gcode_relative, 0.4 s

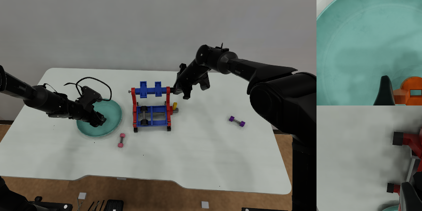R 464 -58 139, 16 39 -91, -97 -10 -22, 20. L 365 263 56, 39 -21 -89, -50 -87 -1, 53. Camera 10 -9 658, 58 3 -82, 6 -100 0

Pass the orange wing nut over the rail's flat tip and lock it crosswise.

T1 G91 G1 X0.0 Y-0.6 Z0.0 A0.0 B0.0 C0.0 S0.0
T2 G91 G1 X24.9 Y31.4 Z13.8 A1.3 B-2.0 C13.1 S11.9
